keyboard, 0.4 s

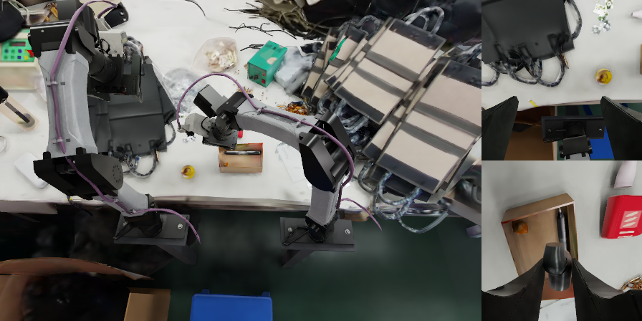R -56 730 452, -28 93 22, 11 -20 97, 27. L -324 538 486, 3 89 45, 100 -1 -6, 87. Camera 838, -1 88 47, 100 2 0

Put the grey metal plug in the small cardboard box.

R> d4 f32 w1 k1 e1 l2 x16
